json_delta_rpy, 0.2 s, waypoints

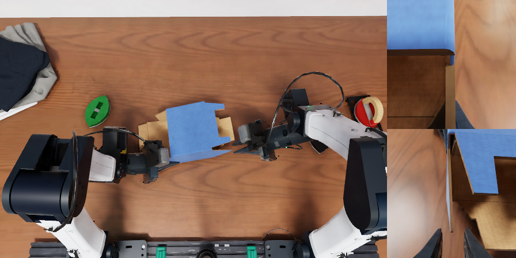R 271 -90 66, -8 83 -55, 99 12 3, 19. L 243 82 18, 12 -93 -36, -99 -13 1, 2. Camera 61 32 795, 34 0 -94, 0 -100 0

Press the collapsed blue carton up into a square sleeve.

{"right": {"position": {"x": -4.9, "y": 13.0, "z": -3.1}, "rotation": {"roll": 0.5, "pitch": 2.5, "yaw": 0.0}, "grip": 0.16}, "left": {"position": {"x": 0.0, "y": 0.0, "z": 0.1}, "grip": 0.00}}
